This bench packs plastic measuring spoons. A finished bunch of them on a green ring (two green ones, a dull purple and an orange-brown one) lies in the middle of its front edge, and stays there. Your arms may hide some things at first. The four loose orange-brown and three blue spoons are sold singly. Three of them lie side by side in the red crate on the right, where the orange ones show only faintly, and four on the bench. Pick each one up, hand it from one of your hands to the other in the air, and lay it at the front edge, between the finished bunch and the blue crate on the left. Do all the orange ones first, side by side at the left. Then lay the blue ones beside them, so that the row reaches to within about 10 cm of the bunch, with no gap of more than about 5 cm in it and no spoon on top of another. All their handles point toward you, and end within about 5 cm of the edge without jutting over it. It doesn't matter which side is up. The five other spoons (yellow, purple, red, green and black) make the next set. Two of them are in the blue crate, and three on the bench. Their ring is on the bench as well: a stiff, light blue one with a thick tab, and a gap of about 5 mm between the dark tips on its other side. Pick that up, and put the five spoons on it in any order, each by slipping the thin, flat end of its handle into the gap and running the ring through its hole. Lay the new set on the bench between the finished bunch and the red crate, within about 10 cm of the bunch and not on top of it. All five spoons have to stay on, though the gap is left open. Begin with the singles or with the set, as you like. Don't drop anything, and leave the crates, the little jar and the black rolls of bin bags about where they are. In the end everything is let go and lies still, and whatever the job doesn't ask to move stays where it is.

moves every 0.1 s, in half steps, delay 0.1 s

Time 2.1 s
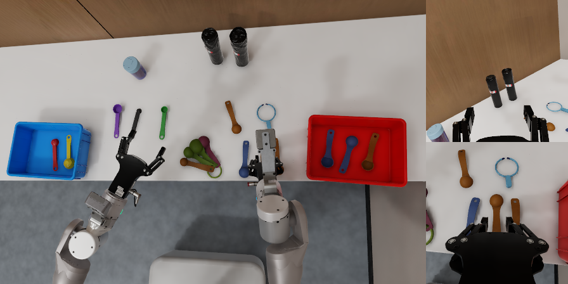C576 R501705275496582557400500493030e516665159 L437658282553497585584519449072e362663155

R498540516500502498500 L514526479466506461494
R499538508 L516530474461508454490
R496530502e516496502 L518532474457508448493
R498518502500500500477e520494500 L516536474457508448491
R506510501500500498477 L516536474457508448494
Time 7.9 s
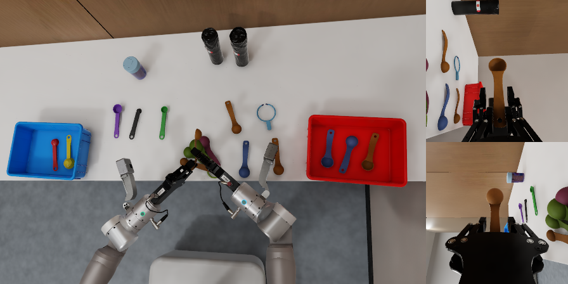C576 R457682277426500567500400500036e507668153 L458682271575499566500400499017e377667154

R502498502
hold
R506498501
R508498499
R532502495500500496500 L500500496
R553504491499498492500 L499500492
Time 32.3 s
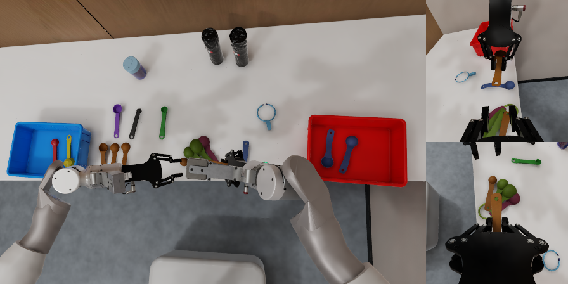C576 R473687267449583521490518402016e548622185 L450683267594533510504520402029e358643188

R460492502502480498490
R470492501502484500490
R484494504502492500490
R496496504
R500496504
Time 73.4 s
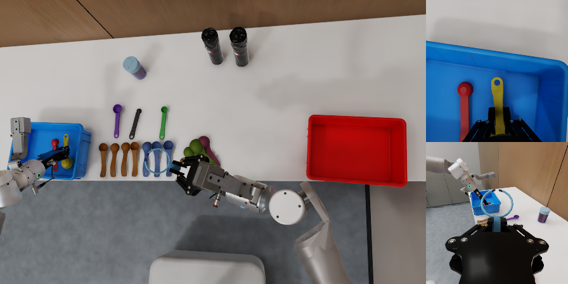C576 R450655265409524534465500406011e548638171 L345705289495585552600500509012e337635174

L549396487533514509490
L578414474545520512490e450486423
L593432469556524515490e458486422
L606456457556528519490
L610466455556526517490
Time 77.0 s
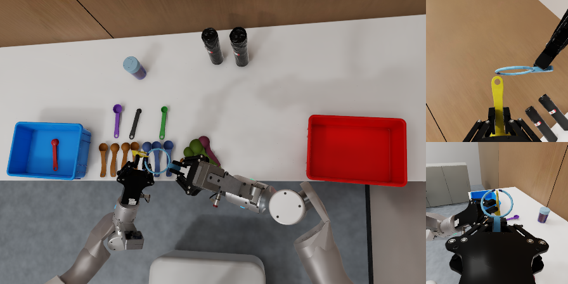C576 R450655265409524534465500406011e548638171 L433658272546446571582557490012e359657169

L506490495
L506492495
L504494496
hold
hold
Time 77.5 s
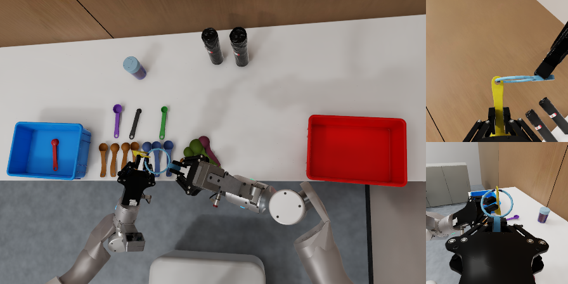C576 R450655265409524534465500406011e548638171 L434656272546446570582557490012e359657169

L496502496
L495502494
L497502490
L497502488
L498504484
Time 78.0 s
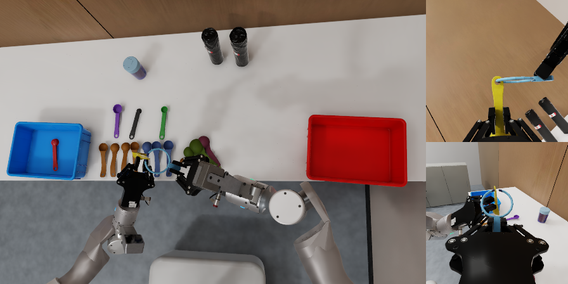C576 R450655265409524534465500406011e548638171 L434656270546446571582557490012e358657168

L498504480
L500506480
L502508482
L503506490
L502502496
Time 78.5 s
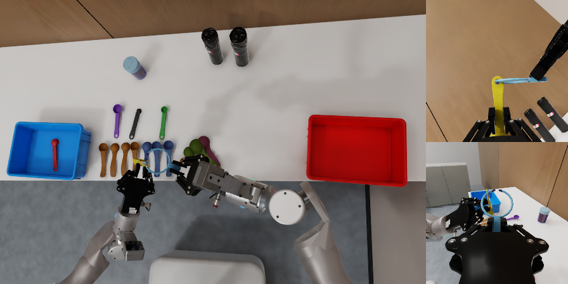C576 R450655265409524534465500406011e548638171 L434657267546446571582557491012e356657165

hold
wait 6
L500500498498500502516
L500500498498500502516
L502502500500500500512
hold
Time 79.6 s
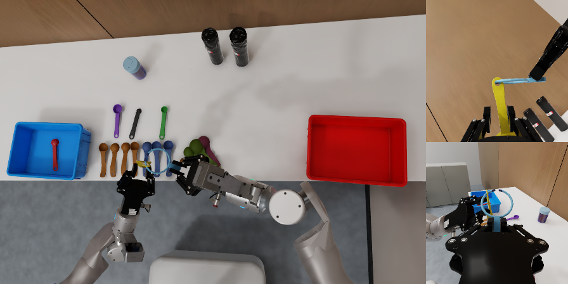C576 R450655265409524534465500406011e548638171 L434657266546447571581557490025e356657165

hold
hold
hold
L500500500
L498500498
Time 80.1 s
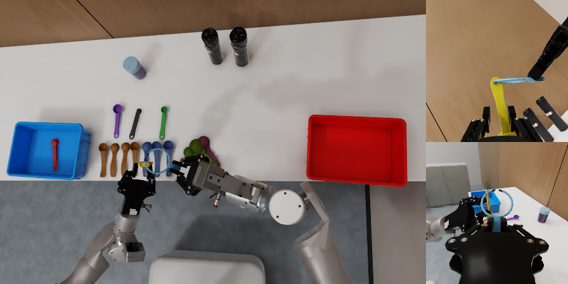C576 R450655265409524534465500406011e548638171 L434657266546447571582557490026e356657165

L493508489
L486516479
L471540467492500501500
L458556460486498499500
L452566501464490498500
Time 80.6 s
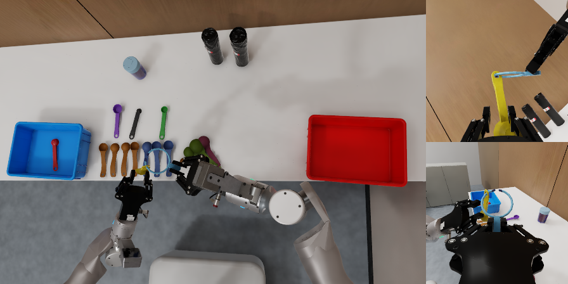C576 R450655265409524534465500406011e548638171 L430661262546448573582557489026e353656162

L456566543443486494500
L460554560439486492500
L460550566437486494500
L463546570437484494500
L463540572439484494500
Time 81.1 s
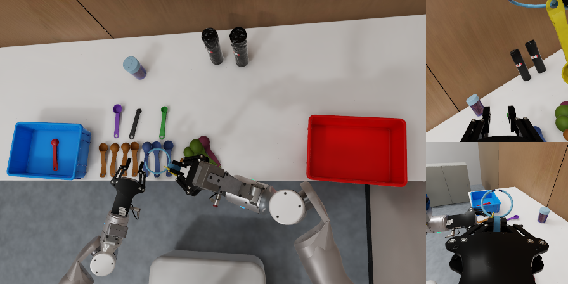C576 R450655265409524534465500406011e548638171 L418680275533494594587541473026e346654158

L463538576441484494500
L462536578441484494500
L464534580441484492500
L462534582441482492500
L466530580445484493500
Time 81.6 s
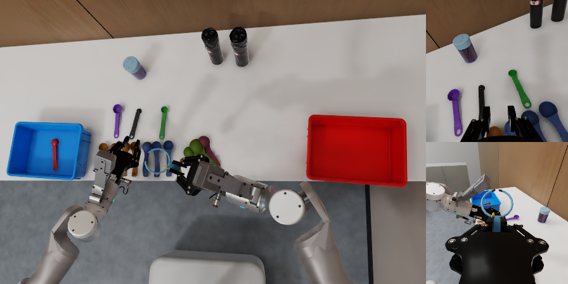C576 R450655265409524534465500406011e548638171 L408696292520550584593518468026e350651170

L471526575449486495500
L474518563459488496500
L481510552469488495500
L487508535480492498500
L494506523486496499500
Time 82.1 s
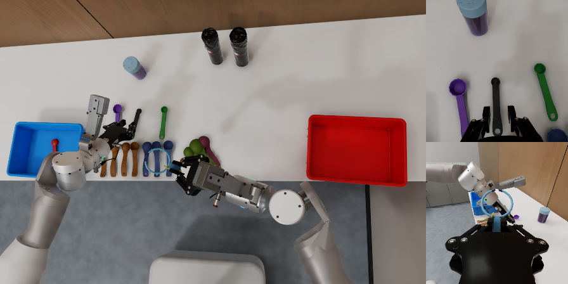C576 R450655265409524534465500406011e548638171 L401704307515579559597501475026e364642192

L497504512492498499500
L499500506
hold
hold
hold
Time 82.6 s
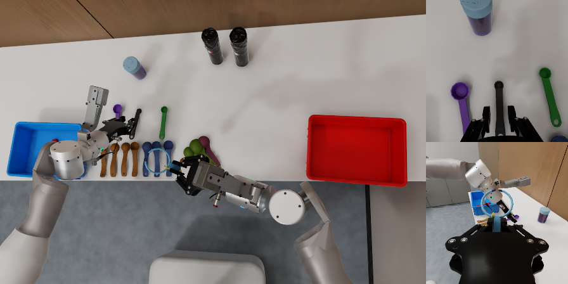C576 R450655265409524534465500406011e548639171 L401704308514581557597500475026e367638196

R502504498500508500490 L505510506
R504506496500514500490 L507520513500502500500
R503516486500524500490 L510532517
R505520485500534500490 L506540518502502500500
R504524478498534500490 L505536510
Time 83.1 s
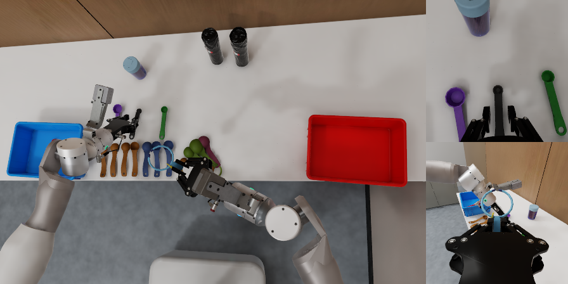C576 R451656265416523548450501413011e550640165 L402709311515581557597500474026e371637198

R504522478496536500490 L498530502
R504522478496536502490 L500516500498500502474
R502522476498534502490 L500510500498500502474
R502524478498536502490 L502504500500500500486
R498522478498536502490 L500502498500500500489
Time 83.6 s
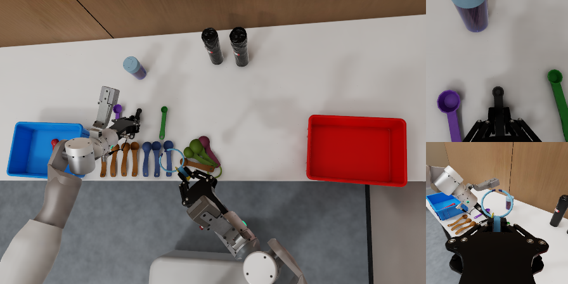C576 R455662262441523577421501439011e550646153 L402715312515581557596500474012e375636200

R496522476498534502490 L500502498500500500489
R498522478498532502490 L496502498500498500489
R496518480496522502490 L498492498500498498490
R492512485496514502490e470528483 L502482496497496494490
R495504492500508502490e481518488 L511464491494486480490
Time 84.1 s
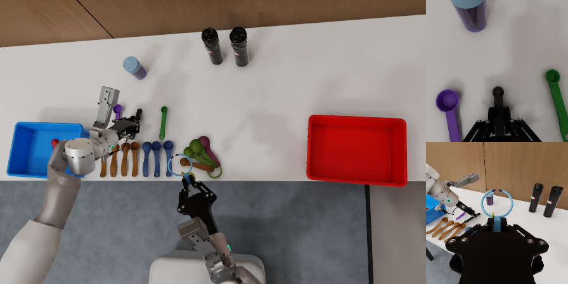C576 R456666259461524589408500460011e544653148 L403714311516581556597499474012e375637199

R496502496 L520454482491476469490
L528454475486468457490
L537462468483462447490
L541466468482460445490
L545472463482462443490
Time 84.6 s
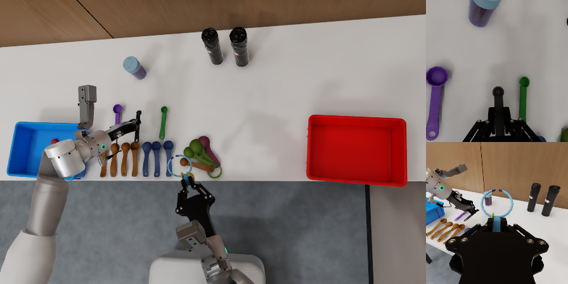C576 R456666259463523590408500462011e542655147 L409703306529580552593464503012e373644193

L543474464482460443490
L541476464480460444490
L543474464480460442490e533542452
L539472466480458444490e527538449
L532476463481460448490
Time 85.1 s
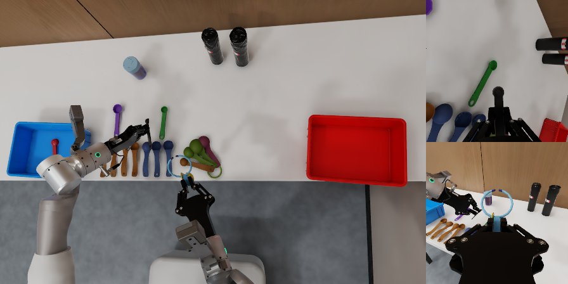C576 R456666259463523590408500462011e542655147 L420695297549568554554427542012e383655182

L540474462482462445490
L538476462480460444490
L539476464480460444490e536528434
L539474464480460444490e527524431
L536480460479462448490
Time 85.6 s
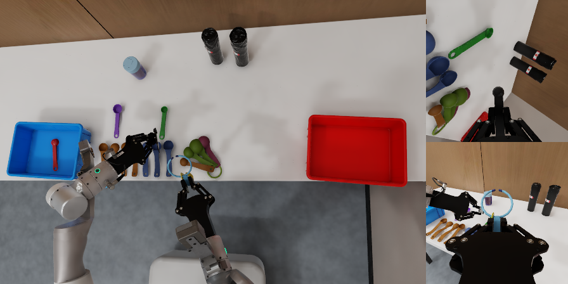C576 R456666258463523590407500462011e542655147 L430686289558550564494424565012e394663167

L546472461481464452490
L549468465485468455490e500516440
L556468472491482473490e490510463
L552476481495494490490
L541474492
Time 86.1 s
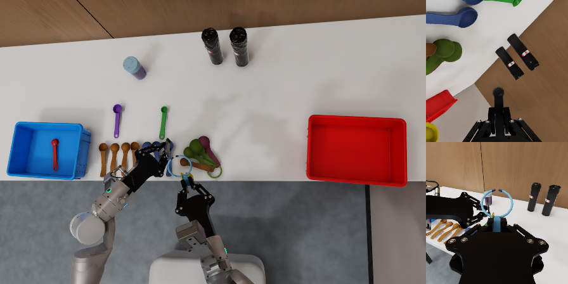C576 R456666258463523590407500462011e542655147 L442679282555539574451443567012e398666154

L530480497e480502506
L512490499e475502507
L502496500
hold
hold
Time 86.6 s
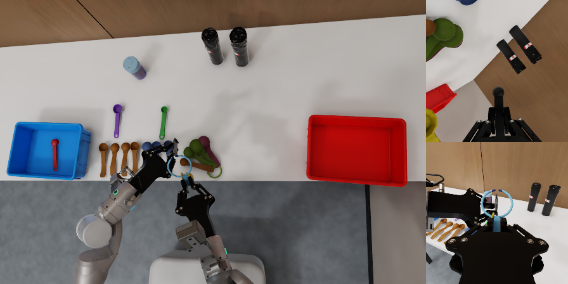C576 R456666258463523590407500462011e542655147 L447676281556538574451444566012e396667154

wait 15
L500496500
L502492498
L504490498e468502505
L504492498502502498490e463502508
L498496498
hold
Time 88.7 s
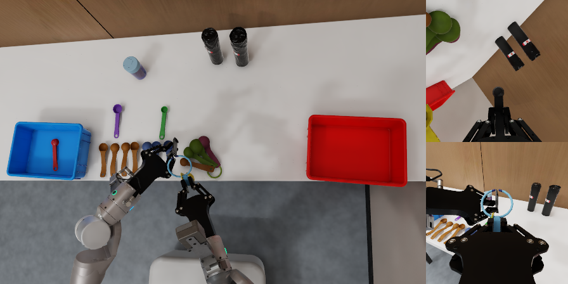C576 R456666258463523590407500462011e542655147 L447674281556537574450444566012e392667155

L502498496
L502498496
L503496492e486500499
L505494489e484502500
L503494492
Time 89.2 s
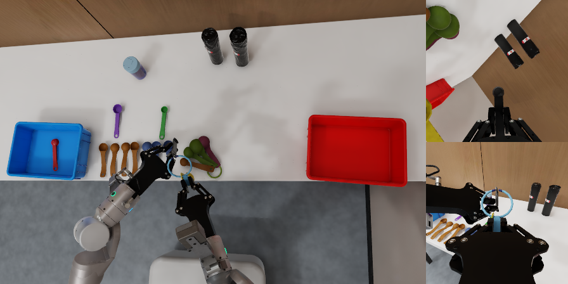C576 R456666258463523590407500462011e542655147 L448672280557536574450444566012e390667155

L503494492
L501500494
L500504496
L498506496
L495506494
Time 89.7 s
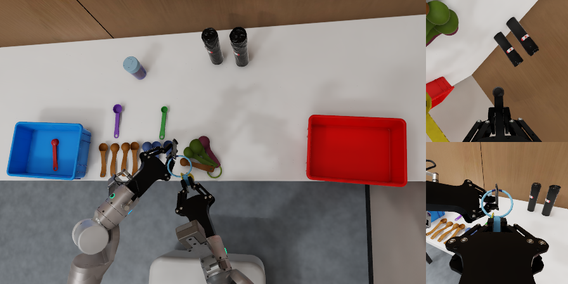C576 R456666258463523590407500462011e542655147 L448670279557536574450443566012e389667155

L491506493
L487504491
L485504489
L485506487
L487508487
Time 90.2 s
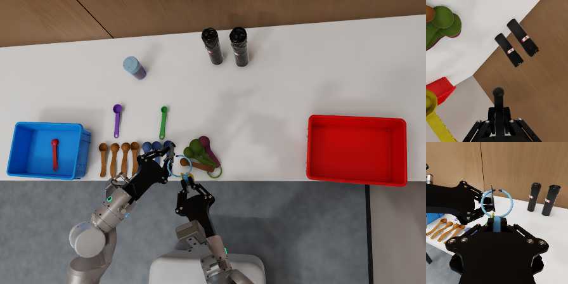C576 R456666258463523590407500462011e542655147 L446671277557536574450443566012e388667153

L489508487
L493506493
L496504496
hold
hold
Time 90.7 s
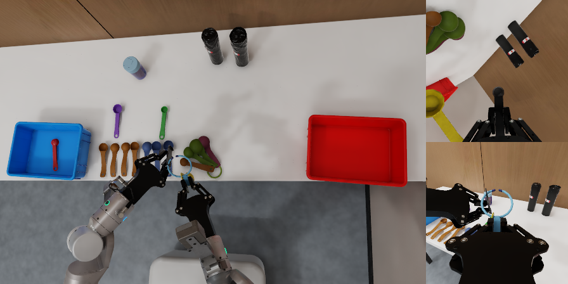C576 R456666258463523590407500462011e542655147 L444672275557537574450444566012e387668151

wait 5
L500500500500500500516
L500500500500500500516
L500500500500500500512
hold
hold
hold
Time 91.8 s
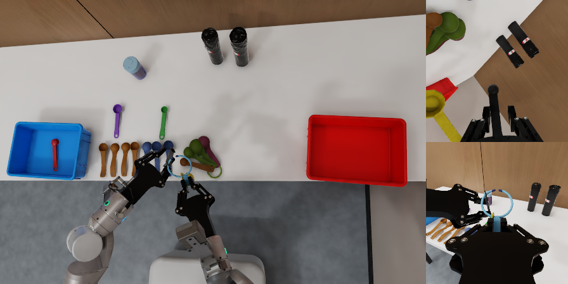C576 R456666258463523590407500462011e542655147 L444672275557537574450444566026e387668150

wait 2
L498500498
L488492485
L479486474
L462488466503508514500
L450492463507516525500
L458514500512526543500
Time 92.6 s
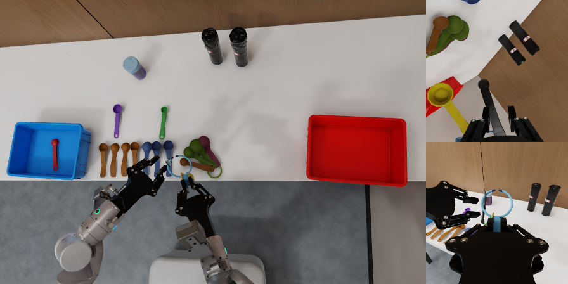C576 R456666258463523590407500462011e542655147 L439670269558539571457440568026e382668149

L475536535516534555500e455482569
L485538552518536559500e470476585
L489534553516536557500
L489536553516538559500
L487536556518538559500
